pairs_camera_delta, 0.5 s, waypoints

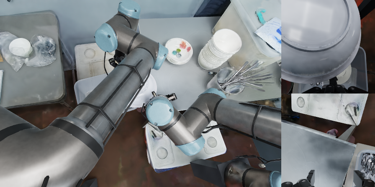R 94 33 696, 14 -5 99, -90 40 15, 74. L -100 -116 730, -21 53 82, -89 24 -39, 0. Camera 701, 11 -34 -93

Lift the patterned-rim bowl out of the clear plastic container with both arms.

R: position x=+34 y=-11 z=+2 rotation rx=+0.5 ry=-1.0 rz=-1.3 grip=-1 | L: position x=+38 y=+2 z=+2 rotation rx=-0.3 ry=+0.1 rz=-1.6
